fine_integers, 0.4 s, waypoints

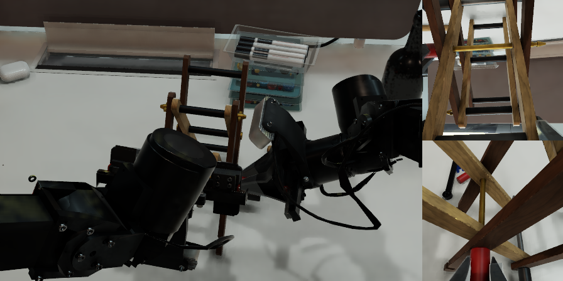R 439 -58 103, 7 87 -49, 99 -10 -5, 16. L 397 16 174, 88 -9 -47, 10 99 0, 80. Camera -28 -56 625, 72 7 -69, 10 -100 0
43943,-5758,10344,-16779,-14711,-9318,1578,39656,1568,17400,1079,20597,-643,7979

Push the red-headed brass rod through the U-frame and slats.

44217,-5204,10440,-16723,-14715,-9414,0,39596,1370,17460,1088,20597,-685,3827
